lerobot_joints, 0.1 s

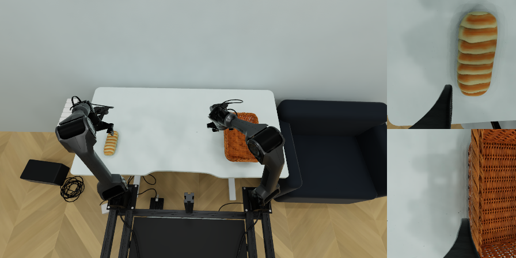R joints 35 109 -68 -25 54 48, 330 -163 166, 19 -27 -94, 0 -96 27, 54. L joints 27 112 -68 1 51 25, 305 460 129, -2 -1 -100, -1 -100 1, 85. Camera -152 -4 1084, 46 0 -89, 2 -100 2
{"right_j1.pos": 34.8, "right_j2.pos": 108.7, "right_j3.pos": -68.1, "right_j4.pos": -25.5, "right_j5.pos": 54.3, "right_j6.pos": 48.1, "right_grip.pos": 54, "left_j1.pos": 27.1, "left_j2.pos": 111.8, "left_j3.pos": -67.9, "left_j4.pos": 1.0, "left_j5.pos": 51.2, "left_j6.pos": 24.9, "left_grip.pos": 85}

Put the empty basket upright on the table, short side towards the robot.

{"right_j1.pos": 34.8, "right_j2.pos": 108.7, "right_j3.pos": -68.1, "right_j4.pos": -25.4, "right_j5.pos": 54.3, "right_j6.pos": 48.1, "right_grip.pos": 55, "left_j1.pos": 27.1, "left_j2.pos": 111.8, "left_j3.pos": -67.9, "left_j4.pos": 1.0, "left_j5.pos": 51.2, "left_j6.pos": 24.9, "left_grip.pos": 85}
